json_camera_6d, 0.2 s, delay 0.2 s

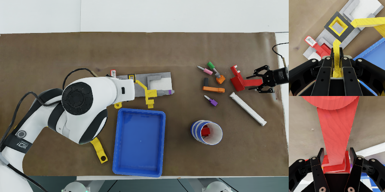R 566 -68 841, -56 18 81, 8 98 -17, 60. L -90 -41 666, 15 -14 98, 73 68 -2, 11. Camera 858, 0 -12 -99
{"right": {"position": [0.566, -0.068, 0.841], "rotation": [0.827, 0.030, 0.562, 0.079, 0.983, -0.168], "gripper": 0.060}, "left": {"position": [-0.090, -0.041, 0.666], "rotation": [0.667, -0.717, -0.204, 0.729, 0.684, -0.020], "gripper": 0.011}}

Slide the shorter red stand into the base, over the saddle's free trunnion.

{"right": {"position": [0.561, -0.070, 0.847], "rotation": [0.833, 0.007, 0.553, 0.087, 0.986, -0.144], "gripper": 0.060}, "left": {"position": [-0.089, -0.040, 0.666], "rotation": [0.668, -0.716, -0.203, 0.728, 0.685, -0.020], "gripper": 0.000}}
